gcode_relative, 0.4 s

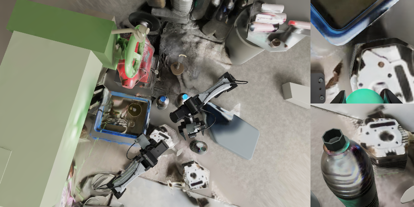R -84 30 291, -81 33 -48, 44 89 -13, 97. L 55 250 220, 34 -16 -93, -1 -99 16, 29. Camera 70 182 1502, 10 -9 -99, -66 -75 0

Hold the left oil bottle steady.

T1 G91 G1 X-31.3 Y2.1 Z-23.6 A6.9 B8.1 C11.4 S97.7
T2 G91 G1 X-84.5 Y-51.9 Z43.0 A-1.5 B-5.6 C-27.9 S23.6
